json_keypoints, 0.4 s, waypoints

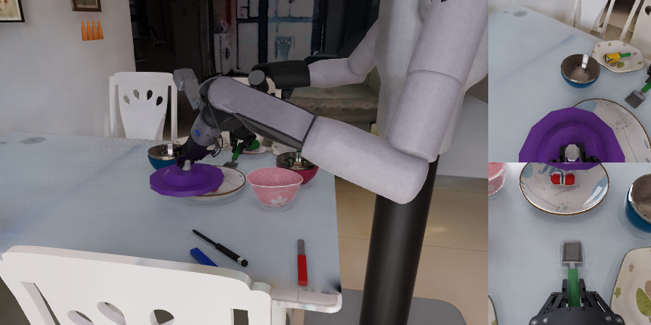R 459 -181 39, 14 66 -74, 98 -21 0, 16. L 519 127 108, 49 -54 -69, -73 -68 1, 20. Camera 218 936 431, 18 -92 -36, -98 -19 0
{"right": {"points": [442.4, -259.9, 127.6, 441.9, -177.5, 38.5, 476.9, -185.0, 38.6]}, "left": {"points": [460.3, 190.9, 190.7, 504.7, 112.9, 108.5, 534.0, 140.3, 108.1]}}

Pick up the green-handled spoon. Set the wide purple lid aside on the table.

{"right": {"points": [442.3, -260.0, 127.5, 449.5, -179.2, 38.5, 469.1, -183.4, 38.6]}, "left": {"points": [509.9, 299.6, 178.0, 556.9, 224.8, 96.2, 572.5, 237.2, 96.3]}}
